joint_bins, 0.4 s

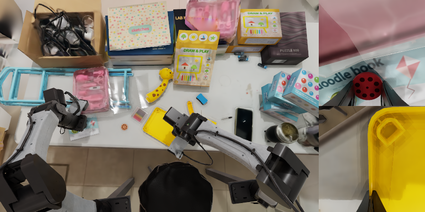R joints 45 117 79 -52 0 -97, 258 -51 18, -2 -1 -100, 61 79 -2, 2. L joints 14 117 79 -53 0 31, 357 401 21, -1 0 -100, -29 -96 1, 29. Camera 202 65 789, 25 -3 -97, -12 -99 0

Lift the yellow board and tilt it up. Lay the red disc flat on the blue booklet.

128 128 128 128 128 128 0 129 129 129 128 129 129 140
